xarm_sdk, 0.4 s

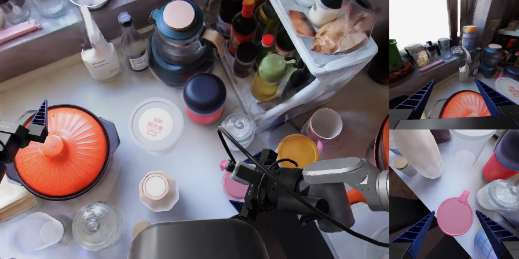R 258 -142 93, 24 52 -82, 91 -42 0, 103. L 438 327 279, 93 -24 -29, -25 -97 0, 103. Camera 132 -24 1060, 27 -2 -96, -6 -100 0
right.set_servo_cartesian([258.5, -142.3, 92.9, 179.9, -35.0, 65.1])
right.set_gripper_position(846)
left.set_servo_cartesian([438.4, 326.8, 278.8, -179.1, -73.1, -15.6])
left.set_gripper_position(850)

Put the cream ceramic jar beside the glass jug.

right.set_servo_cartesian([252.6, -152.6, 111.5, 179.9, -35.0, 65.0])
right.set_gripper_position(848)
